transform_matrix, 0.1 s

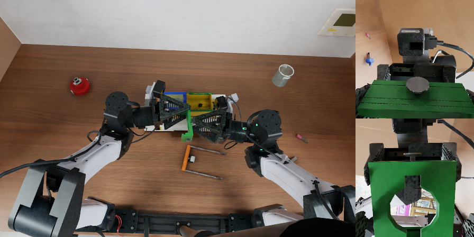R 248 -26 252, 11 99 2, 15 0 -99, 87. L 283 13 260, 14 -99 2, -17 0 99, 76. Camera -32 33 836, 45 0 -89, 3 -100 2
right matrix: 0.981 0.155 0.114 0.248 -0.115 -0.003 0.993 -0.026 0.154 -0.988 0.015 0.252; gripper: 0.087
left matrix: 0.975 -0.171 0.143 0.283 0.145 -0.003 -0.989 0.013 0.169 0.985 0.021 0.260; gripper: 0.076

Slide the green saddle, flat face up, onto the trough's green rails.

right matrix: 0.980 0.166 0.114 0.248 -0.115 -0.002 0.993 -0.026 0.165 -0.986 0.017 0.254; gripper: 0.088
left matrix: 0.975 -0.169 0.143 0.282 0.145 -0.003 -0.989 0.013 0.167 0.986 0.021 0.260; gripper: 0.035
